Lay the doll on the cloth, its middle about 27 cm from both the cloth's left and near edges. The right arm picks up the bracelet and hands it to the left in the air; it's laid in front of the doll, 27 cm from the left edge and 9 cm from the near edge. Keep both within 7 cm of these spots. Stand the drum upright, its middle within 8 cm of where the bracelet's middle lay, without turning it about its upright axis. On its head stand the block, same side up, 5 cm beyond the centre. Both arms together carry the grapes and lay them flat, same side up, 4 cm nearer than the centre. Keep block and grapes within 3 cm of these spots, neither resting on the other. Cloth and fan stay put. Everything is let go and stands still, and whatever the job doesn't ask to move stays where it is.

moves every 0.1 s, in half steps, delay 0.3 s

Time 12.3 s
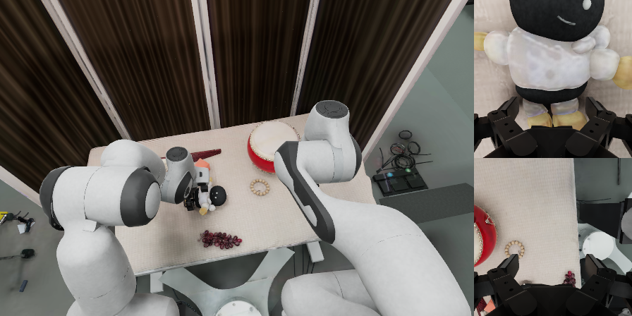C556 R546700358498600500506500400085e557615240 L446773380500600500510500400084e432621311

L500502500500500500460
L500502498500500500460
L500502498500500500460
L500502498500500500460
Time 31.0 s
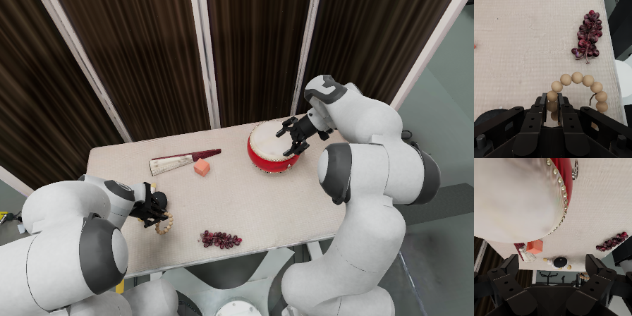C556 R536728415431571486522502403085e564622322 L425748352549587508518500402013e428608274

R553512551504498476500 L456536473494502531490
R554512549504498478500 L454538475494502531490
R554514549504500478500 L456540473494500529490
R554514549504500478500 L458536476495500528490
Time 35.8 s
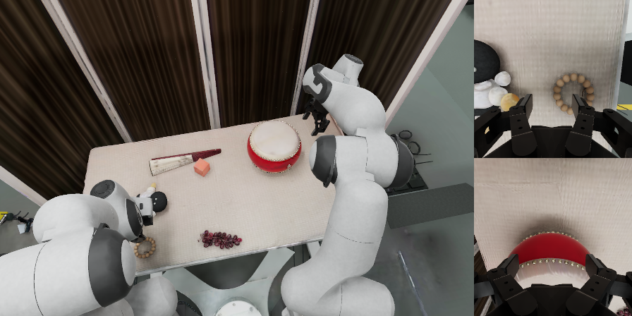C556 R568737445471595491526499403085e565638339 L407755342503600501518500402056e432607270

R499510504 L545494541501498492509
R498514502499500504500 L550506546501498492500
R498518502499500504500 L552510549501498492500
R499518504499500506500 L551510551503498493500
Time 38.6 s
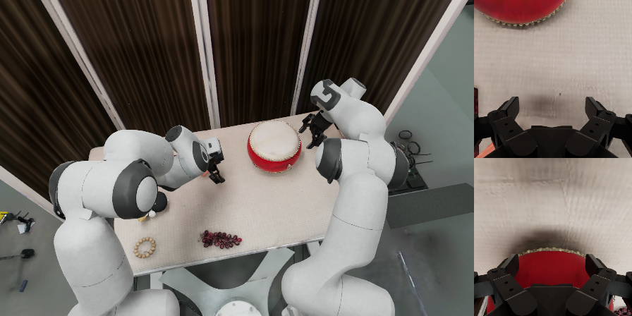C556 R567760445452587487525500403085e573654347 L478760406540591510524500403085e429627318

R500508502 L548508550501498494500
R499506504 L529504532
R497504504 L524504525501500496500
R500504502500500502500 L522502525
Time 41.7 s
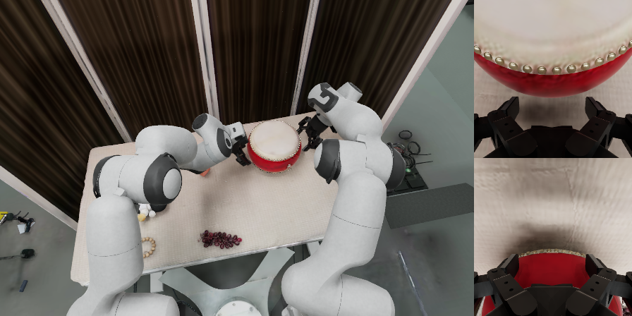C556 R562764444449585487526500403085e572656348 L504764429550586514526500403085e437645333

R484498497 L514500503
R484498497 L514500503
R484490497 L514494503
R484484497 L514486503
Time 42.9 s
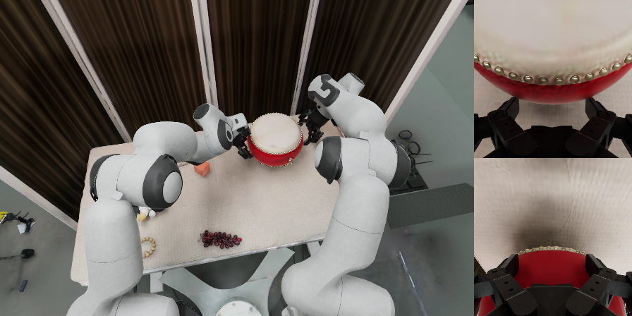C556 R561751444450586488525501403085e571648344 L506751430549586513526500403085e438639328

R465474447 L495472452
R463484440 L490482445
R458492431 L488490437
R459494429 L488490435
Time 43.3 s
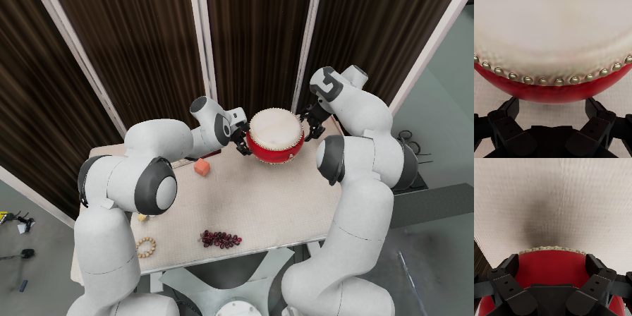C556 R560741440450586487525500403085e569640339 L504741426549586513526500403085e437632322

R459494429 L486490434
R459494429 L486490434
R458494431 L486490436
R458494431 L488492437
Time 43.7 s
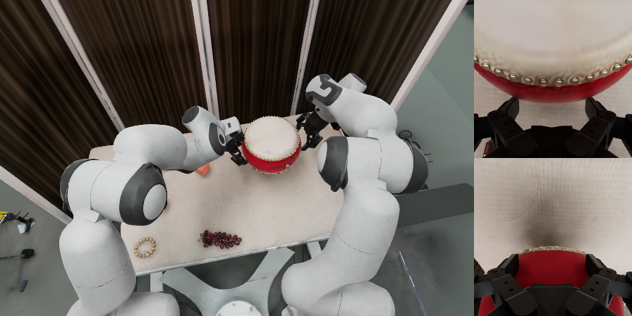C556 R554740427450585487525500403085e567630331 L499741413549586513526500403085e435624314

R470496456 L497492463
R473496462 L500492467
R472494466 L501490472
R468494455 L497490461
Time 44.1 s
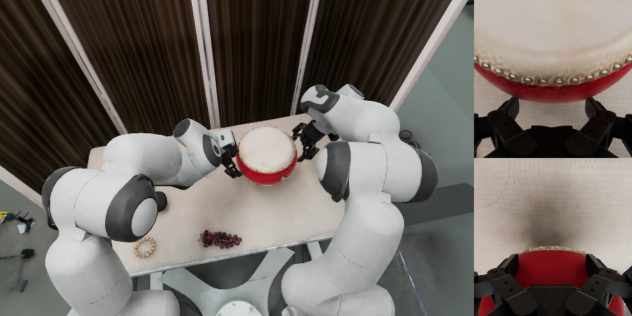C556 R549740414450585487525500403085e564622322 L494740400549586513526500403085e434618305

R473492468 L503490474
R478494477 L507490485
R479496482 L507492487
R476496477 L505492483
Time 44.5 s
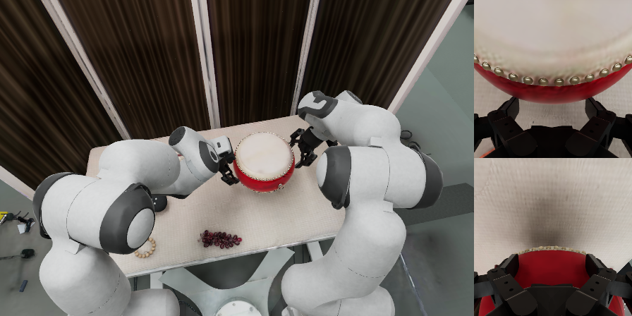C556 R547740407450585487525500403085e562619318 L491740393549586513526500403085e434615300

R477494479 L507490485
R479494482 L509490487
R482496486 L509492494
R480496486 L510492492
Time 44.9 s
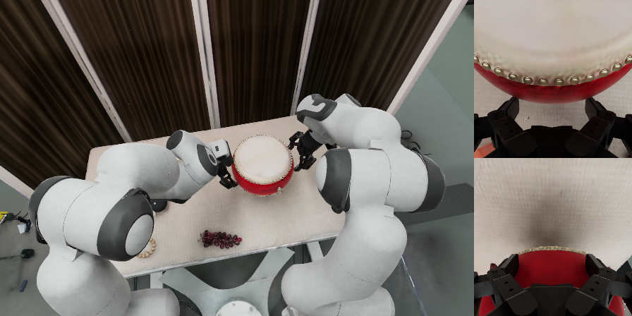C556 R545740404450585487525500403085e561618315 L490740390549586513526500403085e434614297

R481494484 L508490491
R480494486 L510490492
R481494490 L511490496
R484496497 L514492503
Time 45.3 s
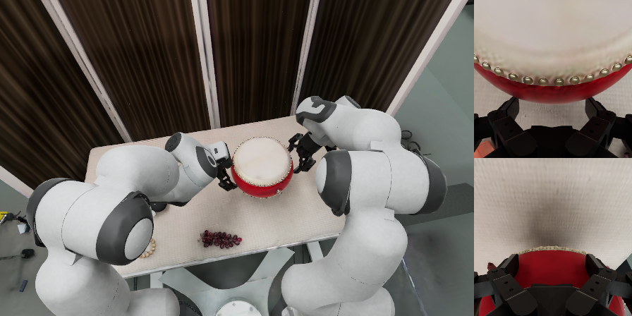C556 R545740402450585487525500403085e561617314 L489740388549586513526500403085e434613296

R484496497 L514492503
R484496497 L514492503
R484496497 L514492503
R484496497 L514492503
R484496497 L514492503
R484496497 L514492503
R484496497 L514492503
R484496497 L514492503
R484496497 L514492503
R484496497 L514492503
R484496497 L514492503
R484504497 L514500503
R484512497 L514508503
R484536497 L514532503
R484550499 L513548505
R486562499 L515560505
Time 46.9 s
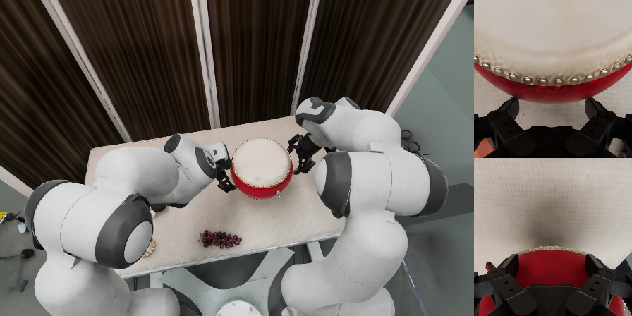C556 R544740401450585487525501403085e560616313 L489740387549586513526500403085e434613294

R486562499 L515560507
R486556499 L515554505
R484548499 L513546505
R484526501 L513524507
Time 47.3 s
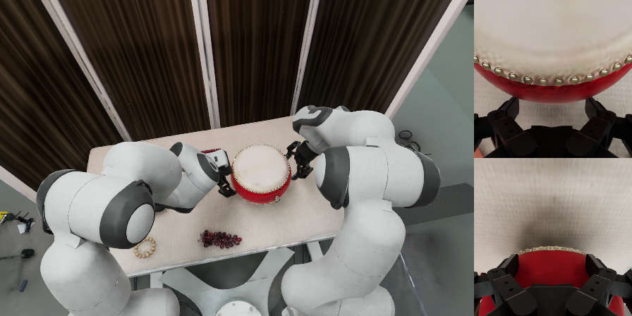C556 R544752401450585487525500403085e562620319 L489752386549586513526500403085e433617304

R485516501 L515514507
R486514499 L515512505
R484516497 L514514503
R484510497 L514508503
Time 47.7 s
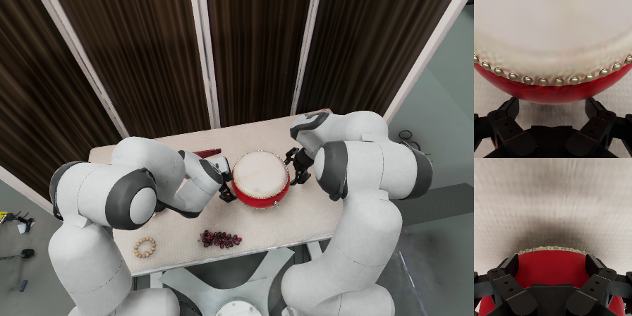C556 R544761401450586487525500403085e563624325 L489761387549586513526500403085e432623313

R489498502 L507496505
R493494503 L502496500
R502496502 L494496499
R509496504 L491496496
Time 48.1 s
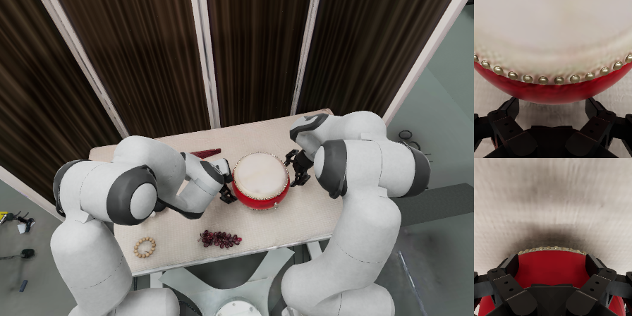C556 R544764401450586487525501403085e563625327 L489764387549586513526500403085e431625315

R513498505 L485498495
R514502503 L485500493
R512502500 L487500493
R514500503 L487498495
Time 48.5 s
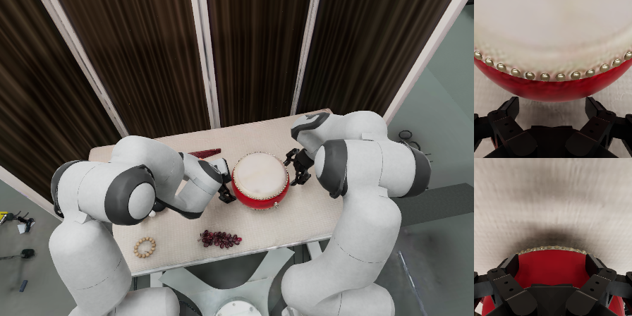C556 R545764401449585487525501403085e564626327 L488764387550586514526500403085e430624315

R510500500 L491498496
L494500497
hold
hold
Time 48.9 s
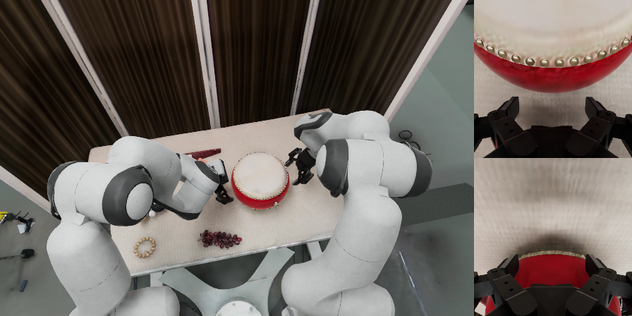C556 R548764402449585487525501403085e565626327 L485764386550586514526500403085e429624314

hold
hold
hold
hold
R500496500 L497496504500504500491
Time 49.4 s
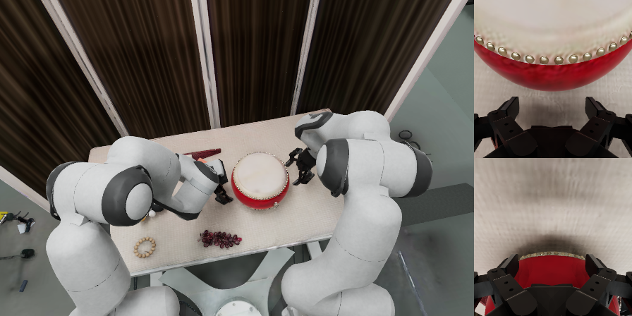C556 R548764402449585487525500403085e565626328 L485764386550586514526500403085e429623314

R502492500 L495492507500506502491
R506482501 L483484515500512508493
R508474501 L475480522501518515500
R510462502 L470478531500524520500
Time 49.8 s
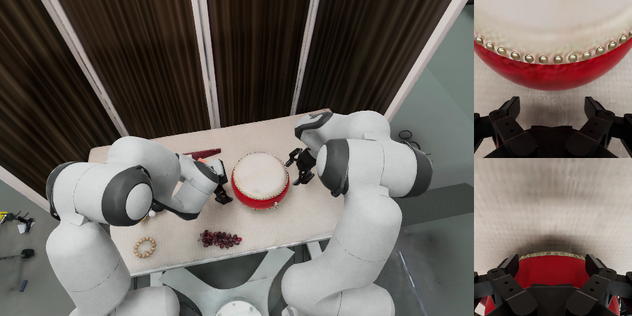C556 R548764402449585487525500403085e565626327 L484764386550586513524501403079e429623313

R512456502 L462480540500528522500
R514450503 L453488544500530522500
R516448503 L451494544500530522500
R516446503 L453498546501530525500
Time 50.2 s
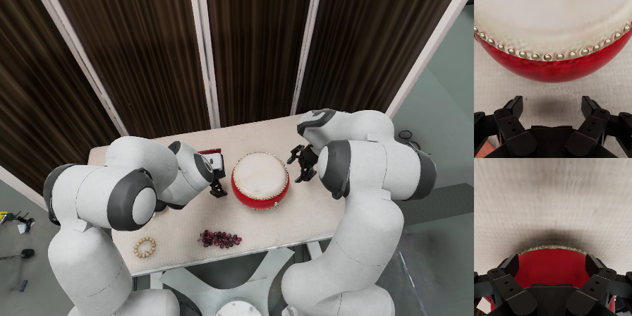C556 R550758403449585487525501403085e565624324 L479760391542590508509505401076e431621311

R515446505 L456500549501530525500
R515446505 L456500549501530525500
R514448503 L453498546501530525500
R508468500 L470500529501518516500
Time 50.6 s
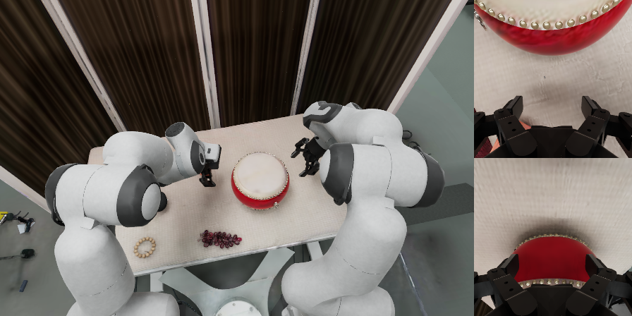C556 R553748404449585487525501403085e564620319 L469758400528596502485506401076e432623312

R506476499 L477500524500514512500
R506480501 L473502523502516513500
R507474503498498500500 L468500530501518515500
R506478501 L480500521500512510500
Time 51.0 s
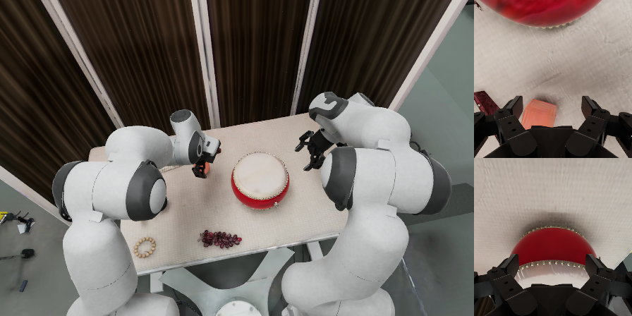C556 R555739404449585487525501403085e564618316 L462757407515599500469505405076e433625316

R504486501 L487500514499508508500
R504490501 L487500514500508508500
R504486501 L485500515500508508500
R502486500 L488502512501508506500
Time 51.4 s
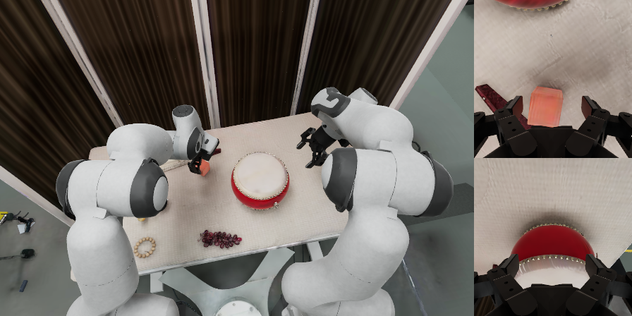C556 R556735405449585486526500403085e564617315 L458757412508600499458503409076e434627318

R502488500 L488502510499508506500
R502494500 L490500508
R502492500 L490500508501502506500
R502492498 L490500508501504506500
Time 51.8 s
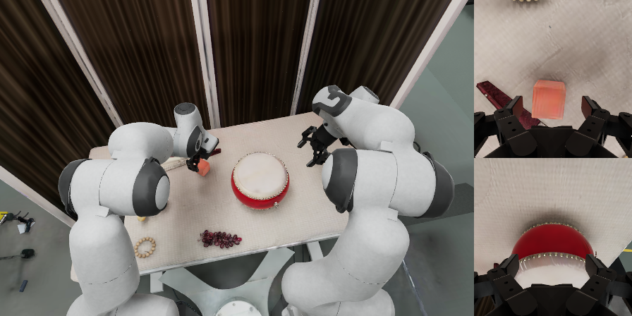C556 R557733405449585486526500403085e564617314 L456757414504600500453501412076e434628319

R502492498 L493502507
R500494498 L495502505
L498502502
hold
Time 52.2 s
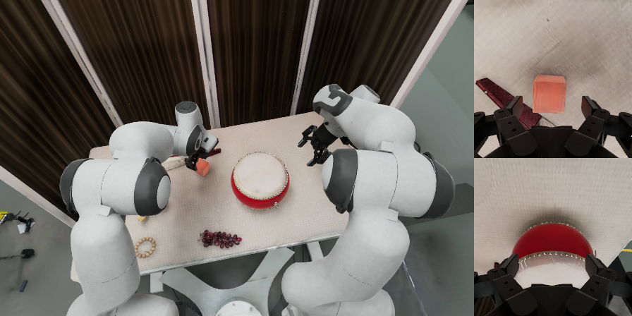C556 R557732405449585486526500403085e564617314 L454756416501600500450500414076e435628319

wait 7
L499514504500504500500
L499526508500506500500
L500538508
L501536506
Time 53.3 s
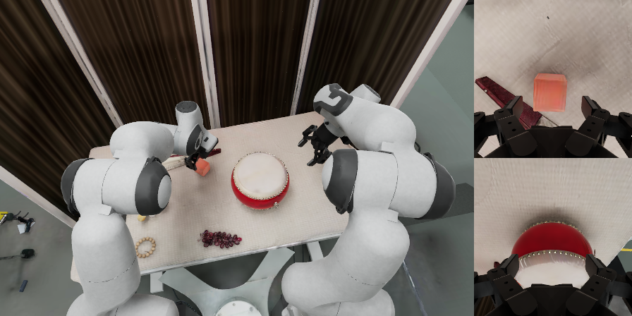C556 R557731405449585486526500403085e563617313 L453757416500600499449499414076e435629320

L499528504
L499520504502502500500
L500514502
L500512500
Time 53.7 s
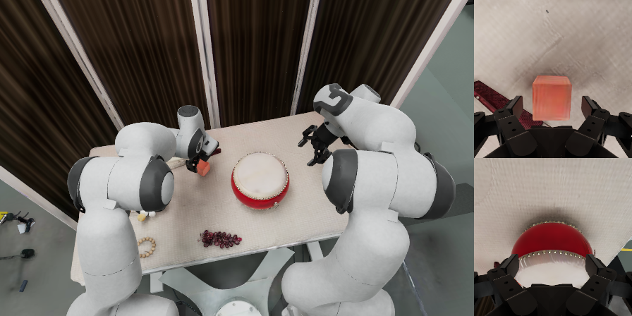C556 R557731405449585486526500403085e563617313 L453764417500600499447499415076e435632323

L500512500
L500516502
L500516502
L500514502
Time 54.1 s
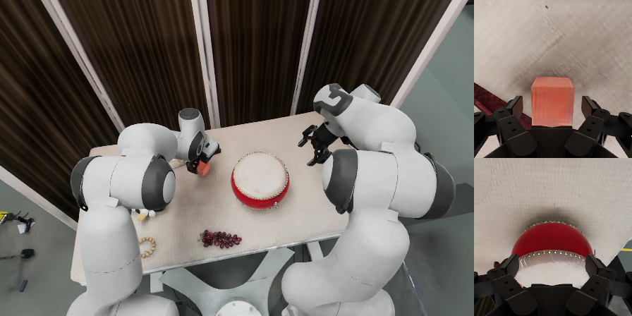C556 R557731405449585486526500403085e563617313 L453767417499600500447499415076e435634325

L500506500500500500460
L502500500500500500460
L502498502500500500460
L500498500500500500460
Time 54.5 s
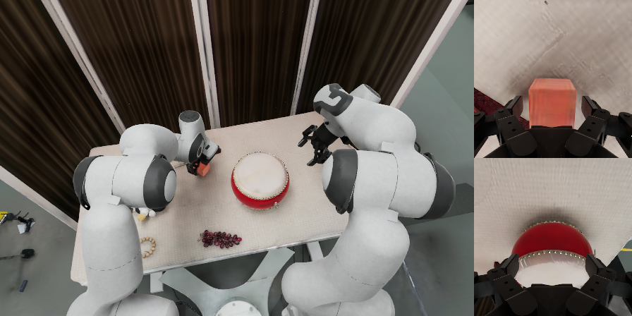C556 R557731405449585486526500403085e563617313 L453770417499600500447499415074e435636326

L498500500500500500460
L500500500500500500460
L500500500500500500461
L500500500500500500462
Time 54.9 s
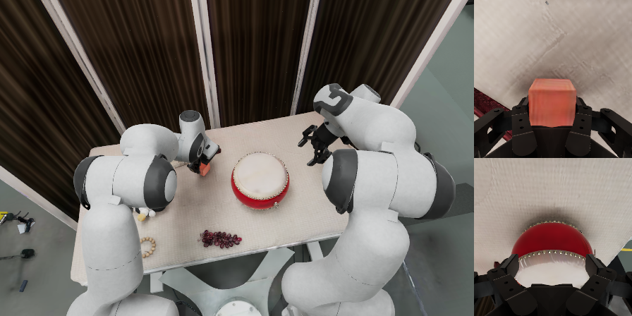C556 R557731405449585486526500403085e563617313 L453770417499600500447499415043e435636326

L500494500500500500462
L500488500
L504470499
L509454496500496500490
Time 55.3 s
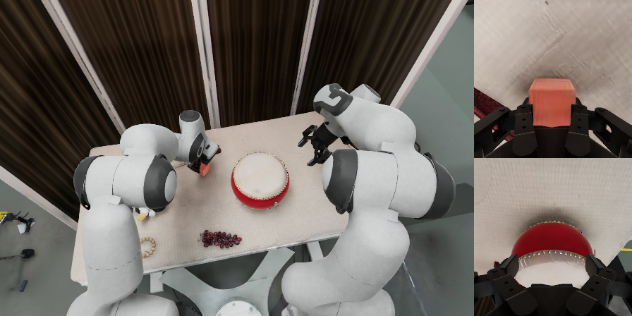C556 R557731405449585486526500403085e563617313 L453770417499600500447499415038e435636326

L520440494500490498490
L526436491500488498490
L532436490498486500490
L534436490498482500490
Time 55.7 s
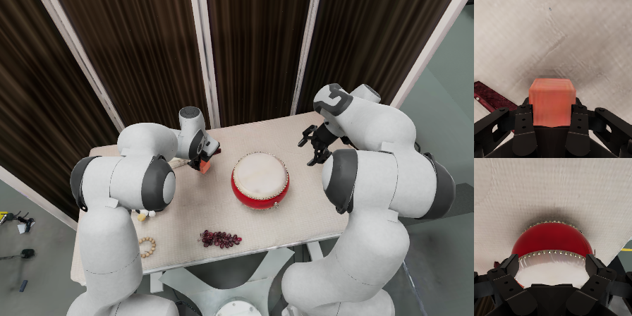C556 R557731405449585486526500403085e563617313 L454763418499600500449500414038e436633323

L538436491500482500490
L536438493500482500490
L534438490500482500490
L534438492498482500490
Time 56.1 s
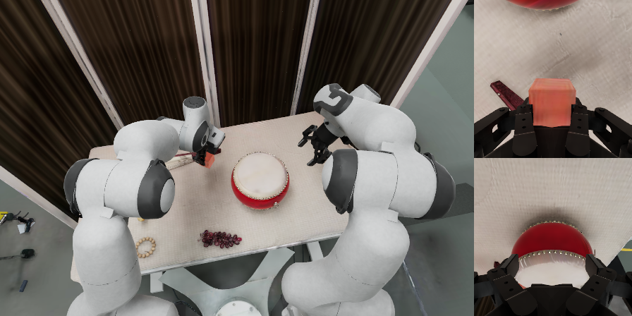C556 R557731405449585486526500403085e563617313 L461750416500600500459500409038e437627317

L536440491498482500490
L538442491498482500490
L549456491500482498490
L551466489500482500490
